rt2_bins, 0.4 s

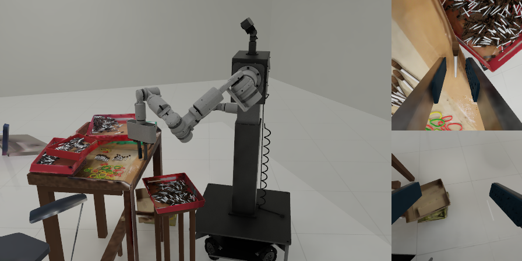R 522 -416 56, 74 1 -68, 2 -100 1, 94. L 483 419 231, 0 0 -100, -95 31 0, 26. Base. Camera -150 1957 970, 21 -91 -34, -97 -23 0

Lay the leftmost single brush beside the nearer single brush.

0 128 128 128 128 128 128 0 128 128 125 128 128 128 185 128 128 128
